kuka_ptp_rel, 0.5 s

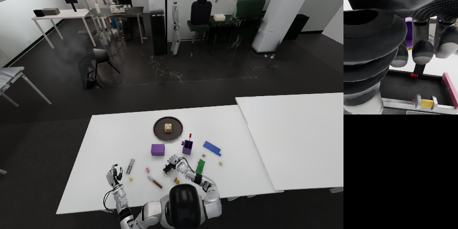R joints -31 -19 54 -8 -65 23 48, 296 34 37, 1 1 -100, -79 -62 -2, 39, tips -8 -76 133, -9 -128 132, 4 -79 86, 19 -84 84, 33 -87 74. L joints 26 37 27 -2 4 -9 17, 263 378 167, 93 -24 -29, 37 72 58, 22, tips -11 78 134, -13 113 133, -1 79 85, 14 83 83, 28 83 77. Camera -73 42 1062, 64 -2 -77, -6 -100 -2

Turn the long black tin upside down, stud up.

R: PTP_REL {A1 0.73, A2 -2.50, A3 -7.99, A4 -2.23, A5 11.31, A6 -2.47, A7 0.39}
R: GRIP(0.0)
L: GRIP(20.9)
